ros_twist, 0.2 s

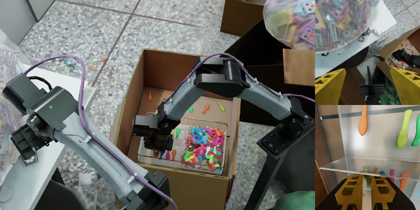R 300 7 -147, 24 0 -97, -73 -66 -18, 12. L 277 349 303, 46 -2 -89, 0 -100 2, 93. Camera -279 463 1094, 47 -38 -80, -63 -78 0

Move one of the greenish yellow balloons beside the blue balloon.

right_twist: {linear: {x: -0.001, y: -0.001, z: 0.001}, angular: {x: 0.00, y: 0.00, z: 0.00}}
right_gripper: {position: 0.000}
left_twist: {linear: {x: 0.000, y: 0.000, z: 0.000}, angular: {x: 0.00, y: 0.00, z: 0.00}}
left_gripper: {position: 0.093}
